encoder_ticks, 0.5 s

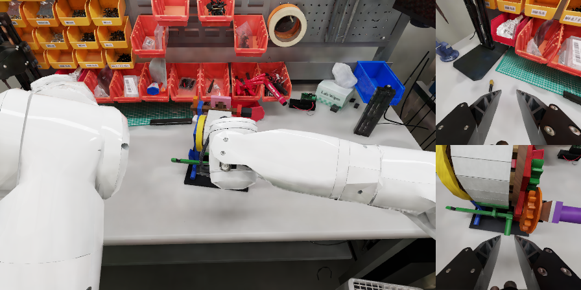R joints 19 -74 -11 -97 164 12 -74, 487 56 105, 49 6 -87, 11 -99 0, 24. L joints -38 -89 127 -75 152 17 -6, 625 507 134, 59 39 -71, 56 -83 1, 26. Camera 85 38 672, 67 7 -74, 10 -99 0
2263,1208,1920,950,3909,2186,1207,24,1618,1033,3491,1197,3778,2243,1975,26

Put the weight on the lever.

2263,1208,1920,950,3909,2186,1207,23,1713,1100,3524,1258,3778,2213,1920,26
